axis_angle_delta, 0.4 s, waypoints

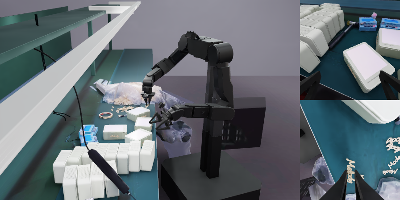R 289 -280 43, 1 2 -100, 85 -53 0, 13. L 435 241 120, 92 3 -40, 2 -100 -3, 99. Camera 984 1690 840, -32 -88 -34, -94 34 0

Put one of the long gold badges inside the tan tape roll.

right position: 4.4 0.5 2.0; rotation: 0.15 -0.29 -0.95 10.3; gripper: 0.0
left position: 0.0 0.0 -0.2
